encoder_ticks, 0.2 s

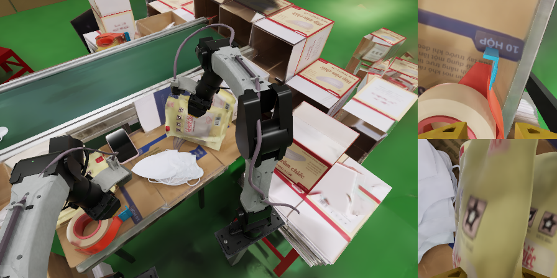R joints -9 102 96 -74 -23 -60, 371 -192 188, 23 36 -91, 81 -59 -3, 20. L joints -11 72 60 -72 9 52, 205 136 139, 7 -16 -98, -89 -45 2, 26. Camera -111 8 726, 53 -28 -80, -47 -88 1
1947,3207,3136,1211,1791,1365,20,1925,2868,2725,1227,2152,2645,26

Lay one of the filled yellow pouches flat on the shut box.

1851,3126,3104,1187,1710,1406,0,1925,2868,2725,1227,2152,2645,26
